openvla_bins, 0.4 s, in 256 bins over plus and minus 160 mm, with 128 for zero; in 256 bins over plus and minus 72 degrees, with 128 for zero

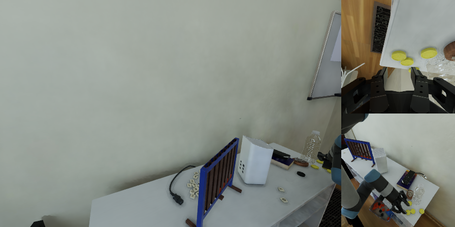R 835 263 691, 54 55 64, -65 -20 73, 41. Camera 503, 0 -96 -28

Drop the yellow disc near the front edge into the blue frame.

128 129 128 128 128 128 124
